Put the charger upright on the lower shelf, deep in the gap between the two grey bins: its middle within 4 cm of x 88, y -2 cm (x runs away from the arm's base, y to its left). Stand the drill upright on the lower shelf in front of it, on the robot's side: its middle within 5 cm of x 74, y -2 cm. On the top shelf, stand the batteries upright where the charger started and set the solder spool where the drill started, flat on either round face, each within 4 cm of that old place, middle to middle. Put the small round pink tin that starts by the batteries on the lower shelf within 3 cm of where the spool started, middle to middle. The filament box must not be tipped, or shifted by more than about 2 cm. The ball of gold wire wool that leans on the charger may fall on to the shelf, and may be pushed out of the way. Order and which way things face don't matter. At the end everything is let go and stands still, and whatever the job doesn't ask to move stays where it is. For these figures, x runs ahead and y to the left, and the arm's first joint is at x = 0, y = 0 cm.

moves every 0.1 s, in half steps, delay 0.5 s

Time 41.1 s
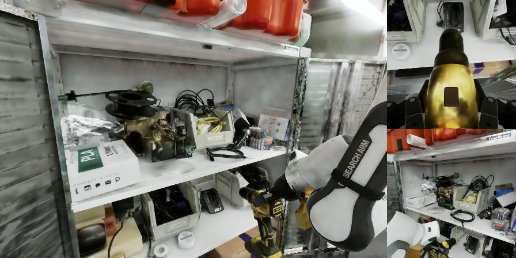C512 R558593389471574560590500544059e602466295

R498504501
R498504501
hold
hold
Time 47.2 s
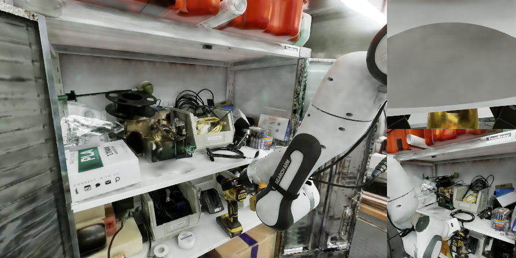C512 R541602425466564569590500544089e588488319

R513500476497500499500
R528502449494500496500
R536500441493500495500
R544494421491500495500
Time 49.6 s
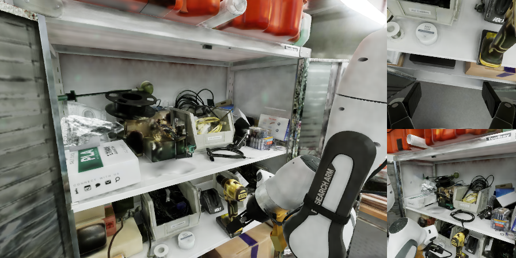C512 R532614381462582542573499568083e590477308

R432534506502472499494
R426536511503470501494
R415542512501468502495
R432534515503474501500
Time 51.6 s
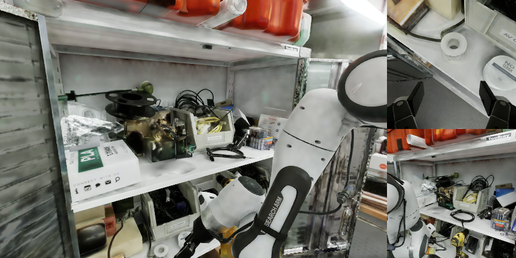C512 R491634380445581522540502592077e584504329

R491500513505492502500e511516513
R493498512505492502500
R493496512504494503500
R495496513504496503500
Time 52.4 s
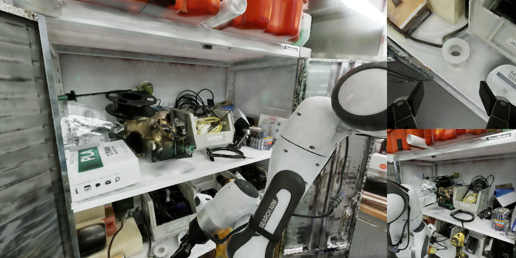C512 R488636381443580521536501593077e585508331

hold
hold
hold
hold
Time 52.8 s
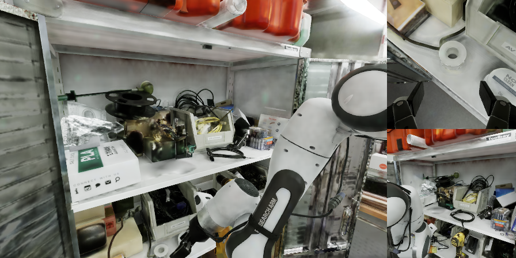C512 R488636383443579521535500594077e585509332

hold
R478516509
R453532518
R448538521
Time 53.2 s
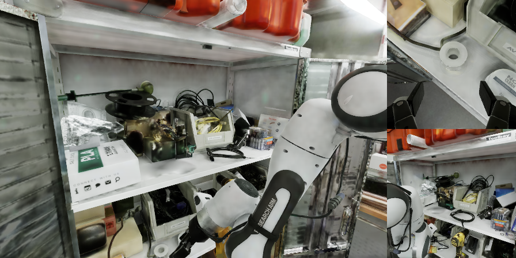C512 R487636382442579521535500594077e585510332

R432548524
R424554528
R433550526
R442542523
R454534520
R466524516
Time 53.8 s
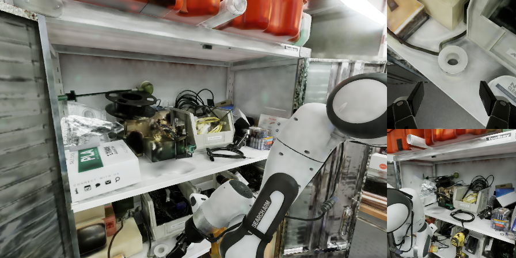C512 R482639384443579521535501594077e583514333

R475516512
R483510506502500499460
R487508502502500499460
R491506500502500499460
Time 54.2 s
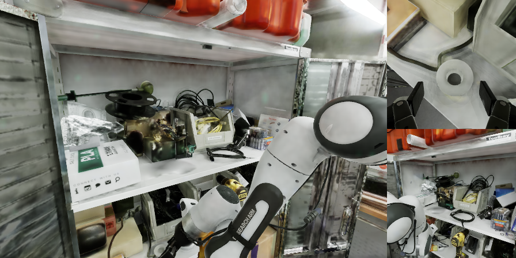C512 R475645387442579521535501594077e580522334

R491506500499500498460
R492504502500500500460
R494504501500500500460
R494504501500500500460
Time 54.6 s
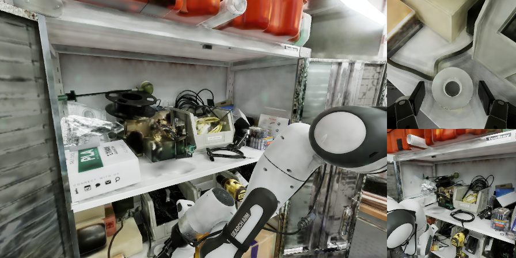C512 R473646388442579521535501594059e579526334

R495504498500502500460
R495504498
R496504497
R496504497
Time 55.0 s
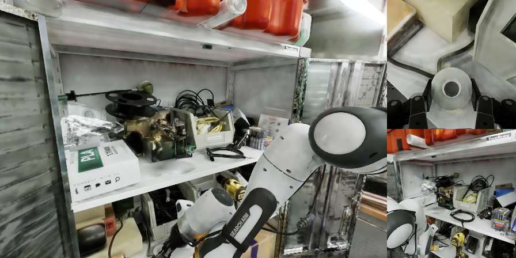C512 R472646389442579521535501594051e579526334

R497504499
R518472487
R539440475
R539440475
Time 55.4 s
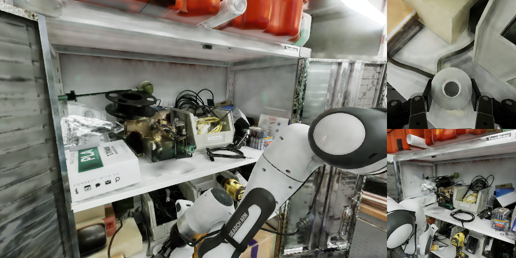C512 R472646389442579521535501594051e579526334

R538444477
R536456483
R533468486
R528478484
R520486482
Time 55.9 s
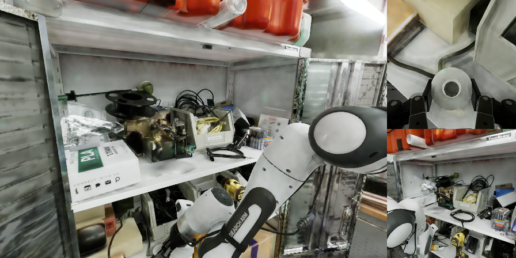C512 R472644388442578521535500594051e579524334

R512496479
R505504482
R502508490
R499506498
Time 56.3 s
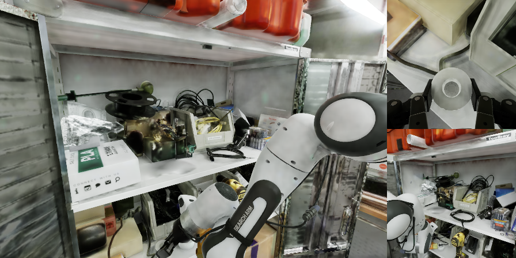C512 R475639388442578523536499593051e580519333

R496504502
R494502505
R494502505
R494502505
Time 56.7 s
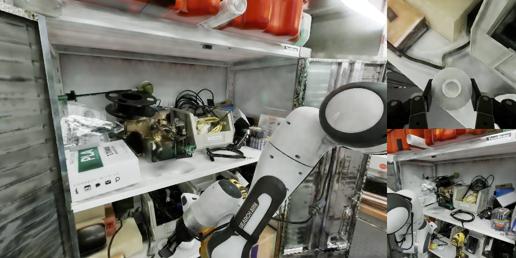C512 R477638385443579522536500593051e580516332

R493502503
R493502503
R493502503
R493502503
R495504503
R495504503
R496506502
R498504501
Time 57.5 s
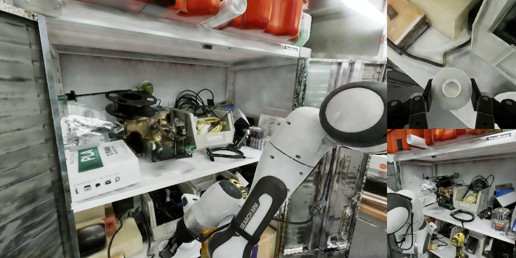C512 R477638385443579522536500593051e580516332

hold
hold
hold
hold
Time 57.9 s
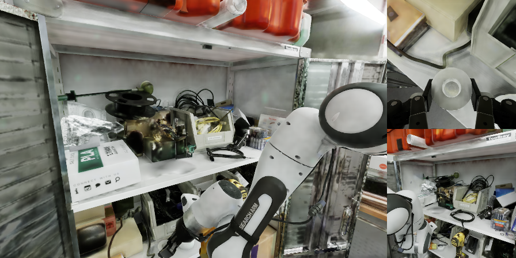C512 R477639386442579522536500593051e580516332

R522488481499504494490
R544480461497508490490
R565468442496512487490
R562466448496512487490
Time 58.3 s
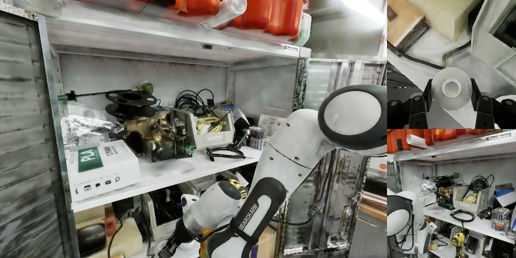C512 R476639386442579522536501593051e580516332

R571452444495514485490
R579442442497518484490
R591438436496520482490
R579446447498518486490
R586424439495520485490
R597404433495524485490
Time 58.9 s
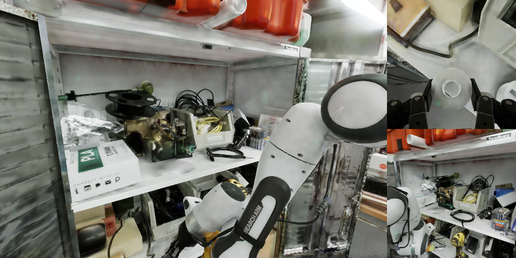C512 R481638379446581521538501592051e578509328

R602378431494526483490
R586396443495520485490
R584382444495520485490
R574368455497520488490
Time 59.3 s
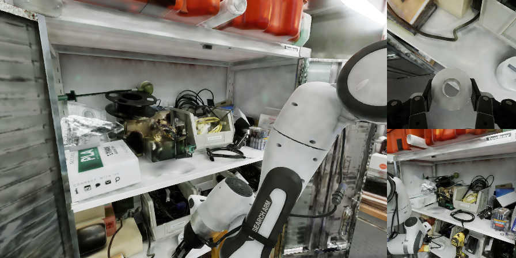C512 R489633372452585523544500590051e577497319

R570350462497522490490
R556334469499520494490
R547326473498518496490
R541326474498518496490
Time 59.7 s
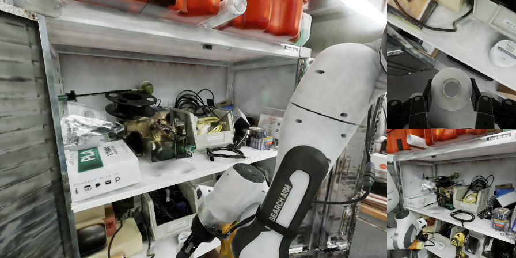C512 R496619366458587525551500586051e581483308

R538332477499516498490
R531338490499512498490
R520344499500510500490
R493362521502506504490
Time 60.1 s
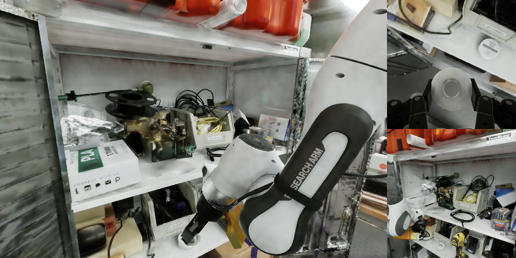C512 R500598364462588529557498582051e590471296

R465378543503504505490
R447418556501500506490
R437454563501498506490
R431482564501494506490
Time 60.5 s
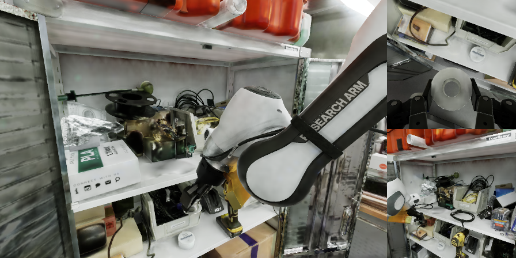C512 R500574364463587532563498578051e600463284

R446502548497494504490
R441512553497494504490
R437512557500494504490
R427512564501492506490
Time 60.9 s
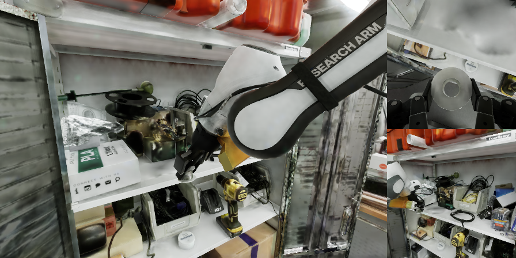C512 R494557371460584536564498576051e603462281

R440508551501494506490
R436510555502494508490
R433510559503492507490
R429510561504492509490
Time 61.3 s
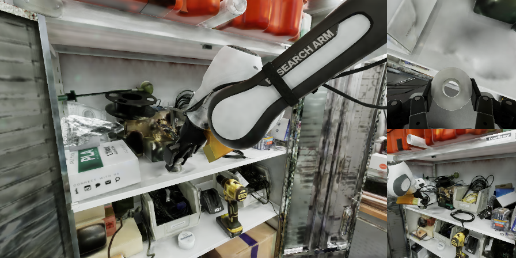C512 R486557378457583536563499578051e597465288

R439510554503492507490
R446516548503494505490
R455518540503494505490
R458516533503496505490
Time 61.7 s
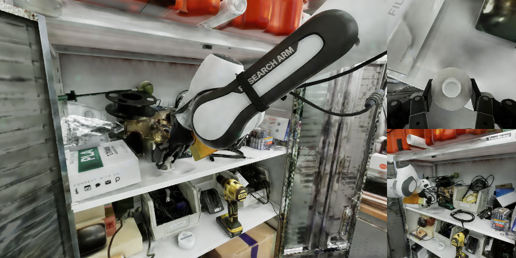C512 R477559386455582536561499579051e591470295

R464514526502496504490
R472510520
R477508516
R479508512
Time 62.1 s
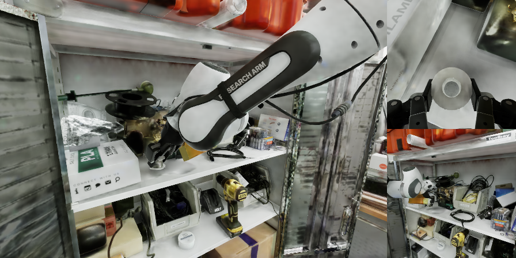C512 R470561392452580536560500580051e587475301

R480510510
R482512509
R483510506
R487508504
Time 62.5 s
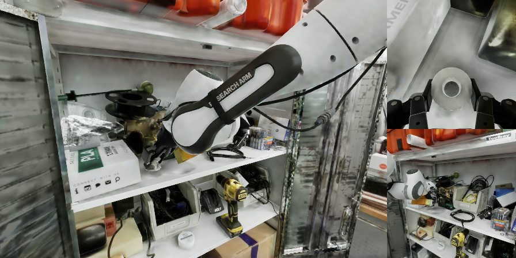C512 R467564396451579536560500580051e584478304

R487506502
R491502500503496501514
R491500500503496501514
R493500499503496501514
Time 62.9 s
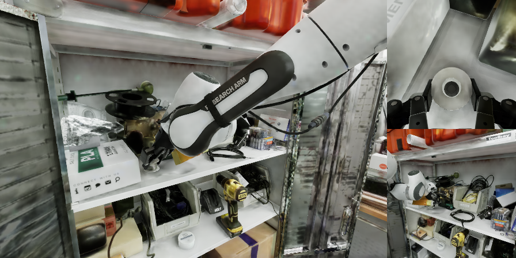C512 R465566397451579536560501580051e583480306

R493500499503496501508
R495502498
R495502498
R496502497
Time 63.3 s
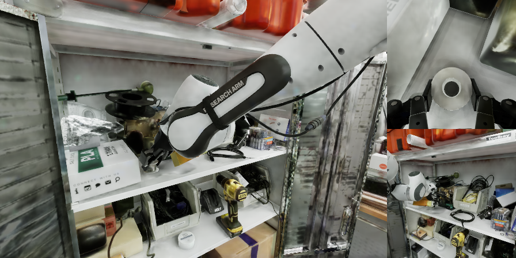C512 R465567397451579536560501580057e582481306

hold
hold
hold
hold
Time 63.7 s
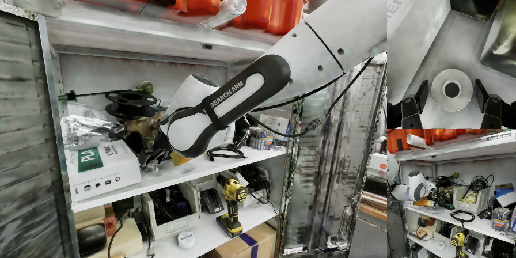C512 R464566397450579536559500581065e582481307

hold
hold
hold
hold
